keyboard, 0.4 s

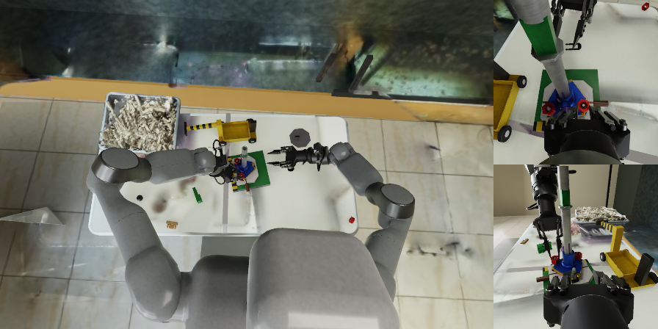R 117 1252 444, -90 43 7, 8 1 100, 44. L -11 1291 376, 50 86 10, 20 -1 -98, 24. Camera 1388, 1 95 31, 100 -1 0

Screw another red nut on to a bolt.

L> d1 s1 z15
